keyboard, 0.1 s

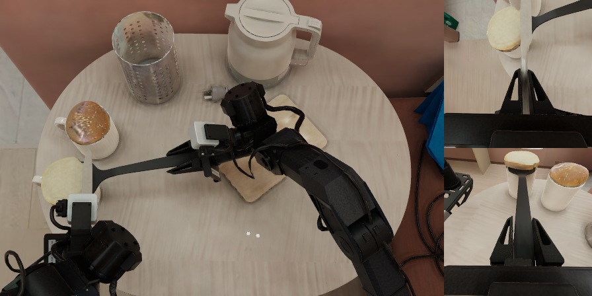R -87 887 297, -92 34 -17, -18 0 98, 25. L -233 832 159, -21 75 63, 97 24 5, 11. Camera 1004, 0 94 34, 100 0 0

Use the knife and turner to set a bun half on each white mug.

R> a2 f2 x25 L> f3 x11
